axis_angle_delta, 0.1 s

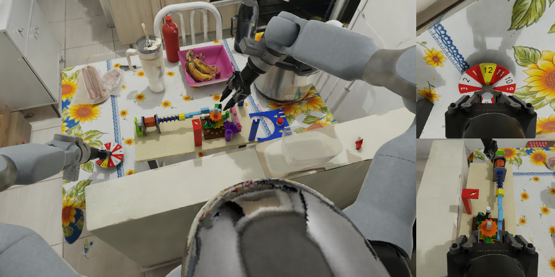R 557 -145 298, 0 53 -85, 100 -1 0, 37. L 621 308 44, 44 -22 -87, 45 89 0, 22. Camera 4 48 1019, 51 -13 -85, -25 -97 0

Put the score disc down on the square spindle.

right position: 0.0 0.0 0.0; gripper: 3.8
left position: 0.0 0.0 0.4; rotation: 0.92 -0.33 0.23 0.5; gripper: 0.0
